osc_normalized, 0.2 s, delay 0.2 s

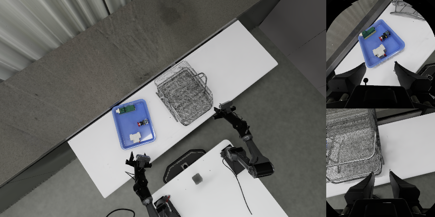R 296 -377 138, 68 -8 -73, -19 -98 -7, 39. L 354 215 155, 64 -26 -72, -68 -63 -38, 74. Camera 320 49 1340, 15 -11 -98, -59 -81 0

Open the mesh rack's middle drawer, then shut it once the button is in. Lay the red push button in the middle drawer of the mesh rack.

[-0.004, 0.005, -0.002, 0.004, -0.006, -0.003, 0.23, 0.159, -0.066, -0.035, 0.046, 0.047, -0.156, -0.35]
